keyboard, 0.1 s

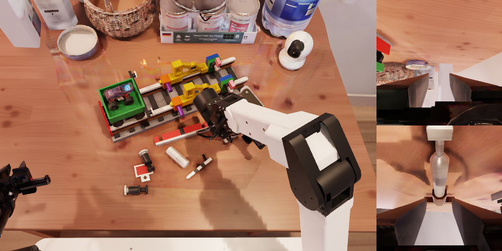R 202 756 390, 61 68 41, -56 0 83, 33. L -348 634 210, -18 59 79, -97 0 -22, 28. Camera 784, 3 90 44, 100 -3 0

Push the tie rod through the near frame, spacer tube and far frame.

R> d1 f3 w2 L> x1
